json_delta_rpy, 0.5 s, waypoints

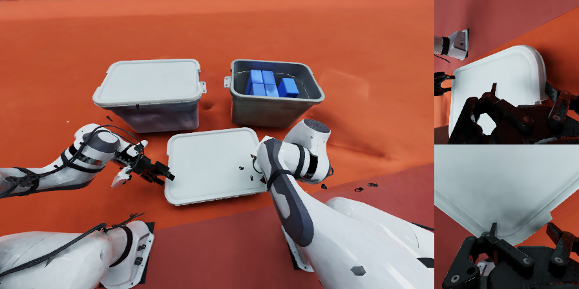R 232 -243 92, -10 8 -99, 72 -68 -12, 88. L 214 220 121, -39 -66 -65, -5 72 -70, 88. Camera 67 22 694, 50 -5 -86, -6 -100 2

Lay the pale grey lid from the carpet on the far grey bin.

{"right": {"position": {"x": -24.8, "y": -16.1, "z": 108.8}, "rotation": {"roll": 1.9, "pitch": 0.7, "yaw": 2.3}}, "left": {"position": {"x": -6.4, "y": -47.1, "z": 110.6}, "rotation": {"roll": -1.1, "pitch": -3.9, "yaw": -1.3}, "grip": 0.99}}
